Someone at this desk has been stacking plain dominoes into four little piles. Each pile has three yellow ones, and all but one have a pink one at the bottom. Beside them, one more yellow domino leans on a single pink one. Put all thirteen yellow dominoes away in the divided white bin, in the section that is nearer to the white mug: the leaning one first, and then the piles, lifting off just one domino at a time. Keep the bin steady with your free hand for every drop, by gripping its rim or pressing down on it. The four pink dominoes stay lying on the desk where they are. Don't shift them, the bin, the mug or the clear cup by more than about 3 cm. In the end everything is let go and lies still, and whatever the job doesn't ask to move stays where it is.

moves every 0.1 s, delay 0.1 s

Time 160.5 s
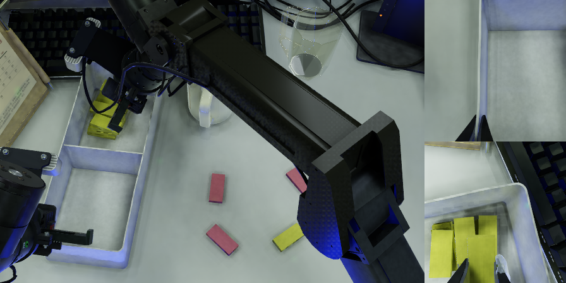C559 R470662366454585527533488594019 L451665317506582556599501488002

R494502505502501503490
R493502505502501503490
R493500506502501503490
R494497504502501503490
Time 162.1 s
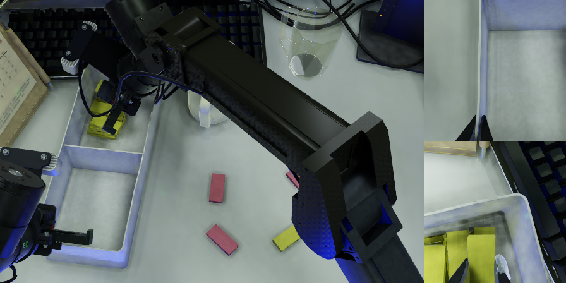C559 R468665368452583529534487593019 L451665317506582556599501488002

R500498500
R500498500
R500498501
hold
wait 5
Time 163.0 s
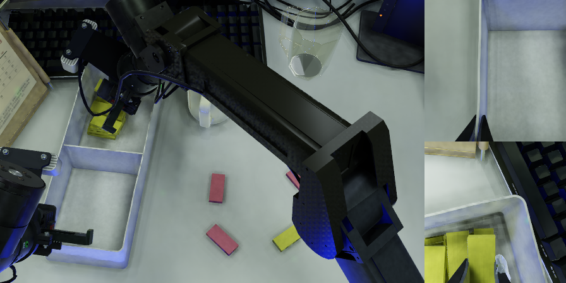C559 R468664368452583529534487593019 L451665317506582556599501488002

hold
hold
R500500499500500500516
R500500499500500500516
R505482495501494499512
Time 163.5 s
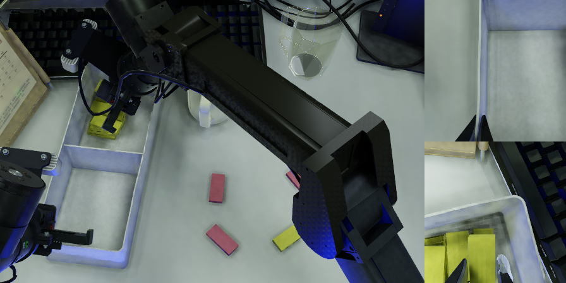C559 R468664368452583529534487593027 L451665317506582556599501488002

R510462491502488498500
R520461484503486497500
R526472479503487497500
R529485477502489497500
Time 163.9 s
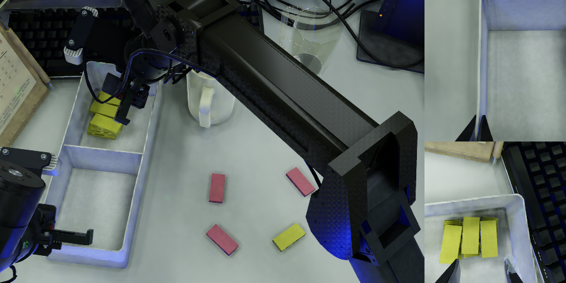C559 R472653364450583525522485596034 L451665317506582556599501488002

R528493478502489497500
R528496477502488497500
R528497477503488497500
R529501476502488497500
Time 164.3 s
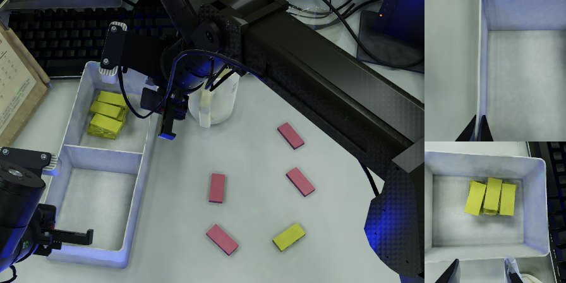C559 R484649355451585519509483598034 L451665317506582556599501488002

R529503476502488497500
R529505476501488496500
R517504485501492497500
R518505484500492497500
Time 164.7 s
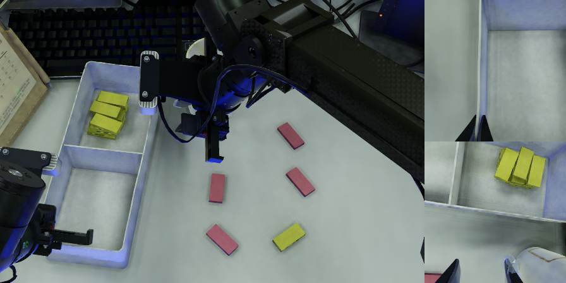C559 R495650347452587514496482598034 L451665317506582556599501488002

R524508479500490496500
R530509474499489495500
R519506484500492497500
R519508483499492496500
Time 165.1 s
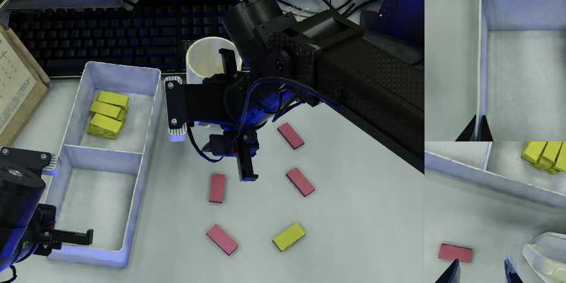C559 R504651341455589510485482597034 L451665317506582556599501488002

R523511478498490495500
R530512473497489494500
R520508482498493496500
R519509482498492496500
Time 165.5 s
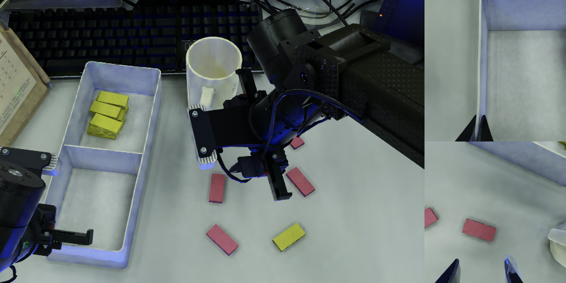C559 R513654334459591504474484595034 L451665317506582556599501488002

R523512479497490494500
R530515474496489493500
R521511482497492495500
R521513482497492494500
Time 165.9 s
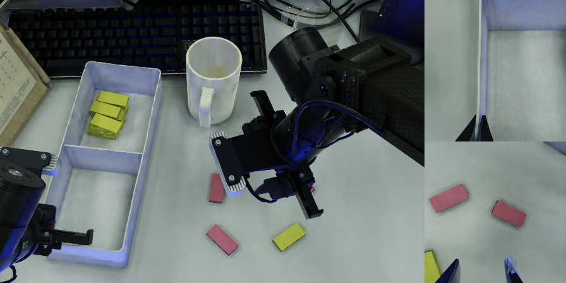C559 R520657327464593498464488592034 L451665317506582556599501488002

R524518479497490493500
R530521474496489492500
R527525479495489492500
R520526484496490493500
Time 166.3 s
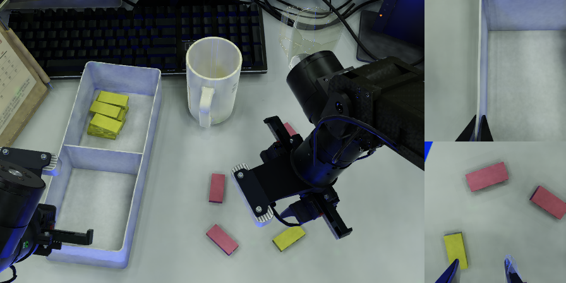C559 R529662320471595492453493588034 L451665317506582556599501488002

R515525487496491494500
R512522489496493495500
R510518491497494496500
R508513493497496496500
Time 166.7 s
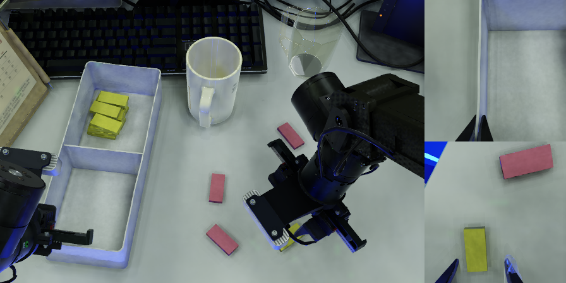C559 R533669317477596486444498583034 L451665317506582556599501488002

R505512495498498497500
R504512495498499498500
R503513496
R503513496498499498500
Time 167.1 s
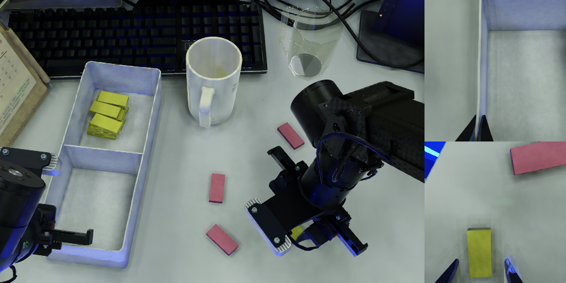C559 R534672316478597486443499582034 L451665317506582556599501488002

R503511496
R503511495498499498500
R503511495497500499500
R504509495497500498500
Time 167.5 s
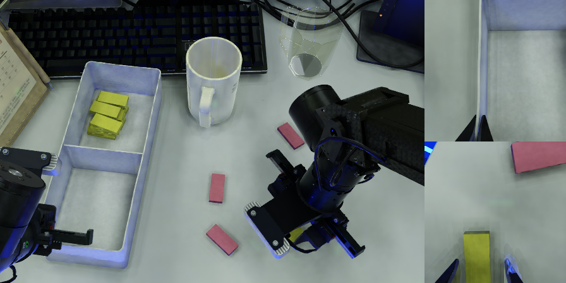C559 R534675317478597486442499582034 L451665317506582556599501488002

R503506495
R503504495
R503504495
R503504495
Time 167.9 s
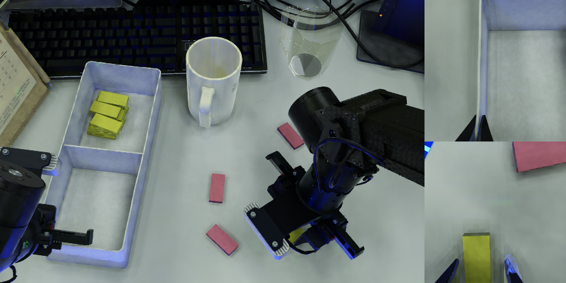C559 R534676317479597485443500582034 L451665317506582556599501488002

R503503496
R502502497
R501501498
hold
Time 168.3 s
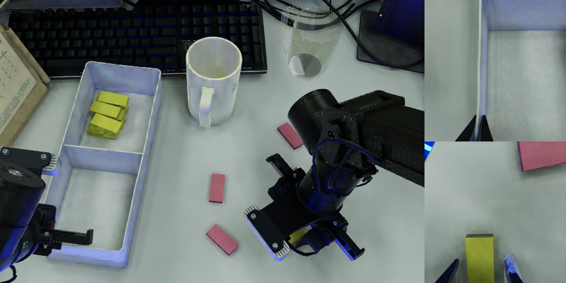C559 R535676316479597484443501582034 L451665317506582556599501488002

hold
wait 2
R500500499500500500476
R500500500500500500476
R500500500500500500486
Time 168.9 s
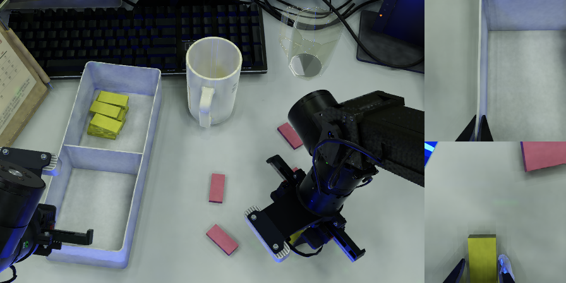C559 R535676315480597483442502582022 L451665317506582556599501488002

R500500501501500501491
R500500501501500501491
R499500501501500501491
R491488505502506503490
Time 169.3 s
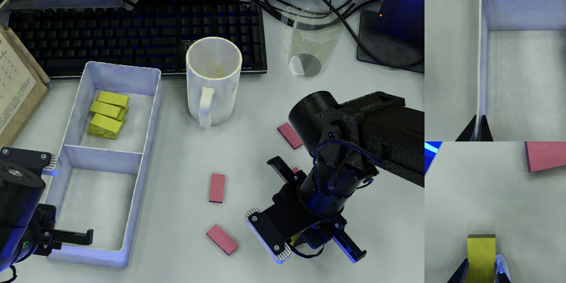C559 R535676315480597483442502582019 L451665317506582556599501488002

R484477510504512506490
R470468518505516509490
R459467524504517510490
R459473523502515509490
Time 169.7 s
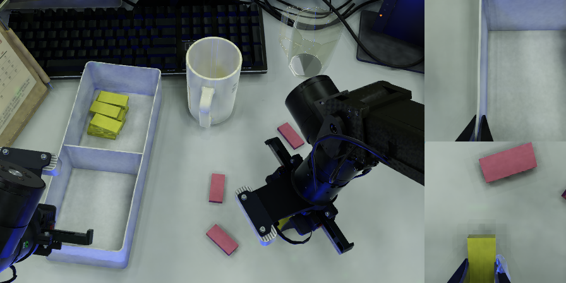C559 R528669320472596492454494588019 L451665317506582556599501488002

R464480520501513508490
R469484517500512506490
R467484518500512506490
R466483519500512507490
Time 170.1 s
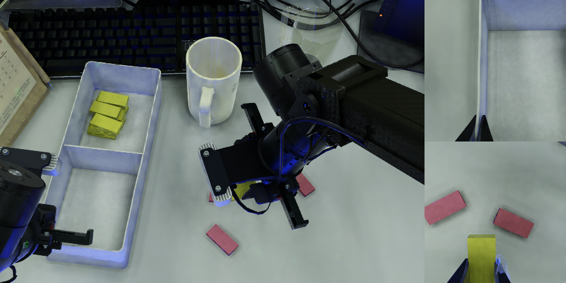C559 R515662328464593500468488594019 L451665317506582556599501488002

R467484518499512507490
R467485519499512506490
R466485519499512506490
R467486519499512505490
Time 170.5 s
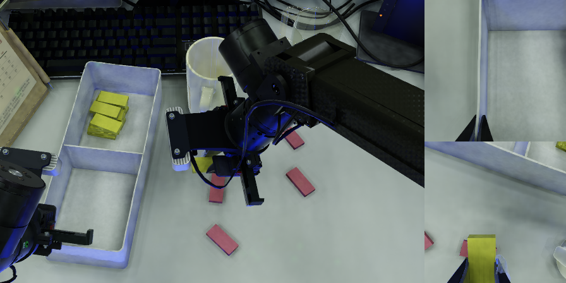C559 R503657335459591505482487598019 L451665317506582556599501488002

R468486520499512505490
R468487520498512504490
R469489519498512503490
R468491519497512503490
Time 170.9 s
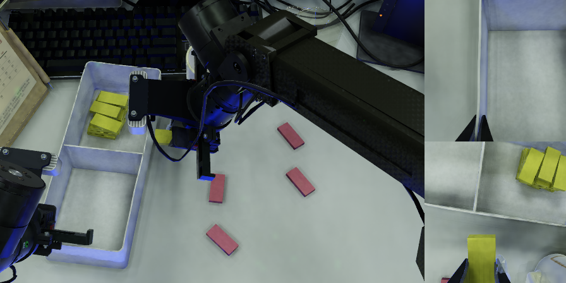C559 R491653343455589510497487599019 L451665317506582556599501488002

R468493520497512503490
R469495520497512502490
R469501519497512502490
R470506517497512501490
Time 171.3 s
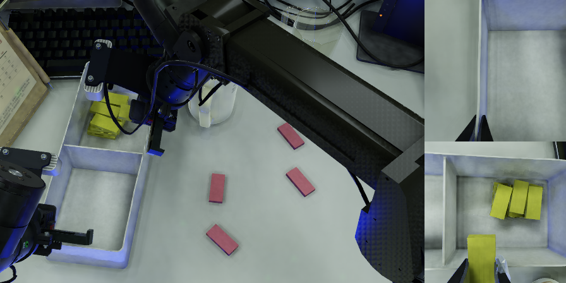C559 R478651350454588514510490599019 L451665317506582556599501488002

R473509516497511501490
R483505510498508501490
R491508506499507501490
R494510505499507501490
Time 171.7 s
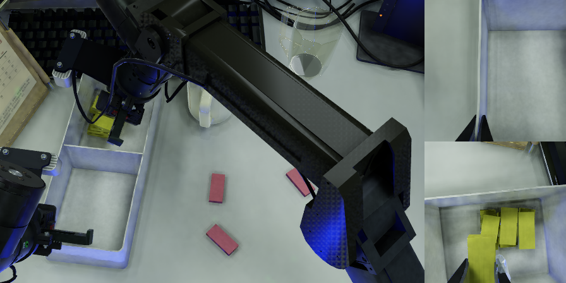C559 R470655355456588516521493597019 L451665317506582556599501488002

R493512506500506501490
R493512505500505501490
R494508504501504501490
R495505504501504502490
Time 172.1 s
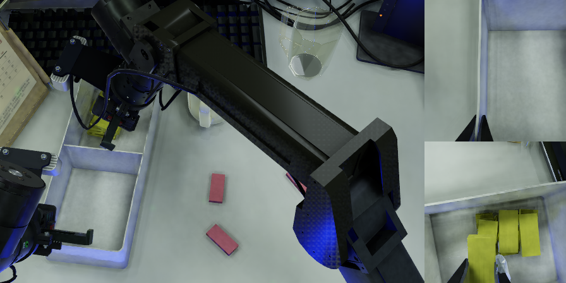C559 R468661356457589517527494596019 L451665317506582556599501488002

R495504504501503502490
R495503504501503501490
R495503504501503501490
R496503504
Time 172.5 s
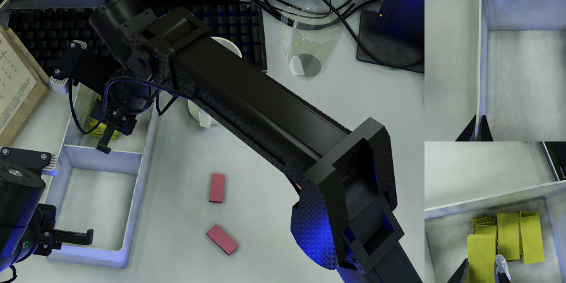C559 R468664357458589518530495595019 L451665317506582556599501488002

R496499504
R497497503
R498495503
R498495503
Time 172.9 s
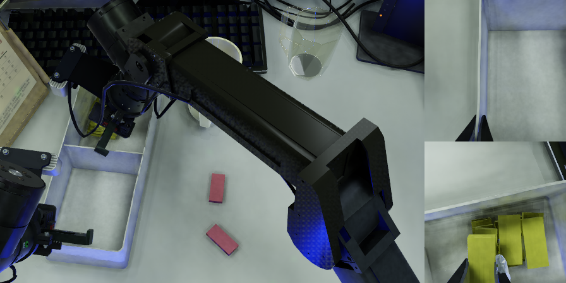C559 R467665357458589518531495595019 L451665317506582556599501488002

R498496503
R498495503
R498496502
R499497501
R499497501
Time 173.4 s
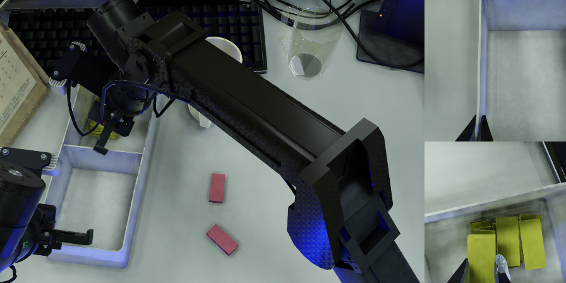C559 R467665357457588519532495595019 L451665317506582556599501488002

R499498500
hold
hold
hold
R500499500500501500516
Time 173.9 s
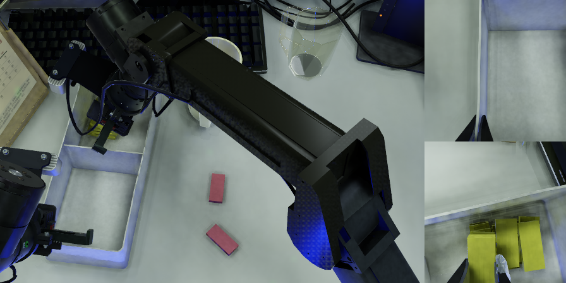C559 R466665357457588520532494595019 L451665317506582556599501488002

R500499500500501500516
R500499500500500500512
hold
hold
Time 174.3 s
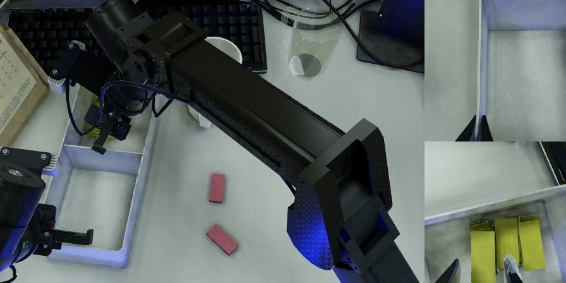C559 R466665357457588520533494594034 L451665317506582556599501488002

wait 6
R506488495 L500500500500500500539
R511475490 L500499500500500500539
R518466482 L501484500500499500528
R523466477 L501469500500499499508
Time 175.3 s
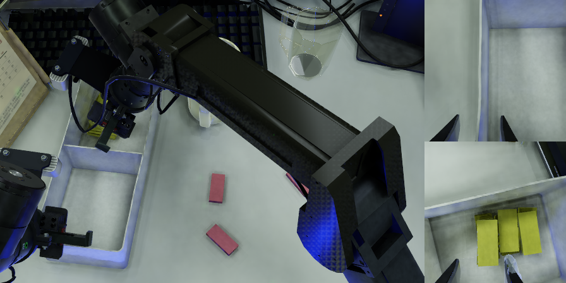C559 R469658355457588520532494594034 L450665316506583555599502487035

R526471474 L499454496
R526473474 L496450490
R525471475 L489458476
R524469476 L484467466
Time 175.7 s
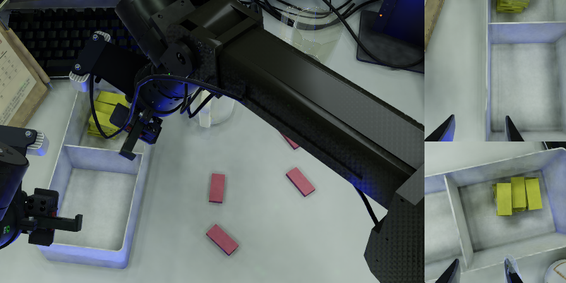C559 R479645345457588520532494594034 L450648315506582557599501487039

R515482485 L485480468
R506497494 L490488478
R501507499 L494494486
R501507499 L496494489
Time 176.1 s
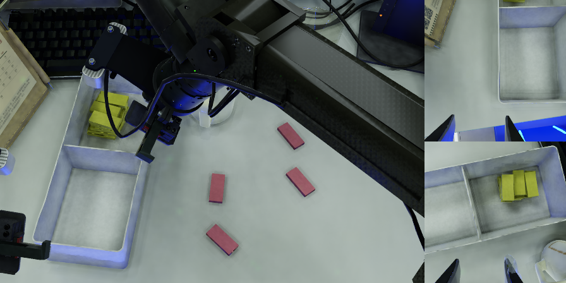C559 R484637340456587522533493594034 L445641304506583556599502487039

R500507499 L497494492
R500507499 L497494494
R500505500 L497494494
R500503500 L498494494
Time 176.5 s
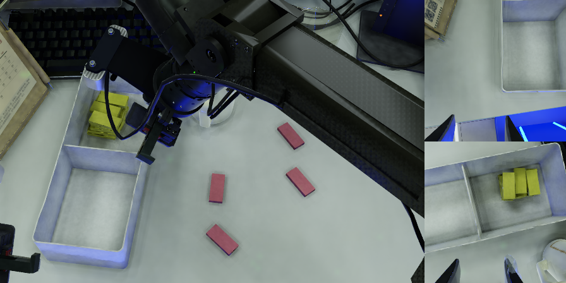C559 R484638340457588521532494594034 L443640301506583555599502487039

L498495494
L499496496
L500497499
L500497501
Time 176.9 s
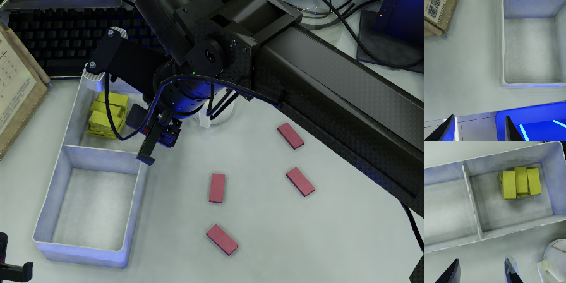C559 R484639340457588520532494594034 L443639299505583555599502487039

L501497501
L501497501
L501497501
L501498501
hold
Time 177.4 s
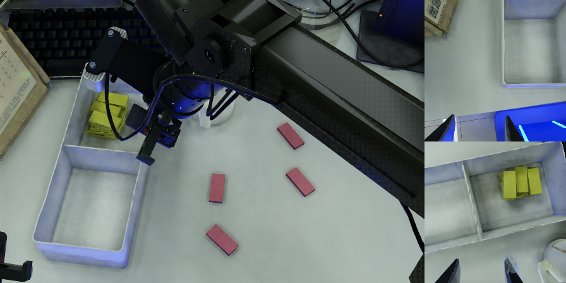C559 R484639340457588520532494594034 L443638299506583556599502488039

hold
hold
hold
hold
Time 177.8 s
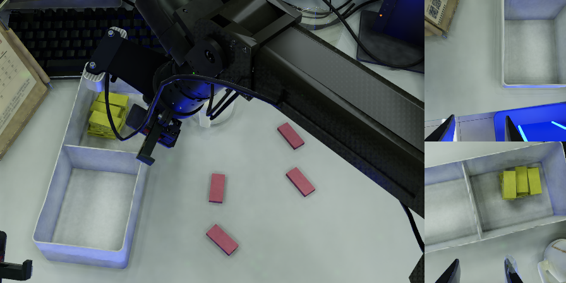C559 R484639340457588520532494594034 L443638299506583556599501488039

hold
hold
hold
hold
